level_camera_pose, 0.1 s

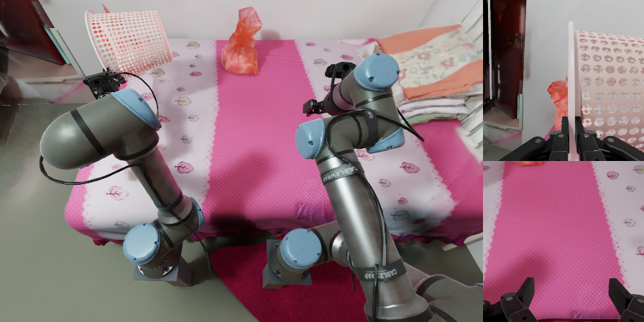R 278 559 560, 0 87 50, 100 2 -4, 88. L -523 614 830, -34 0 94, 94 -9 33, 10. Camera 1527, 2 83 55, 100 -3 0
R569640390500587550600502496088 L369653457466500594594491533010

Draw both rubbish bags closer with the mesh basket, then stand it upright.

L363652467466500594592478533000
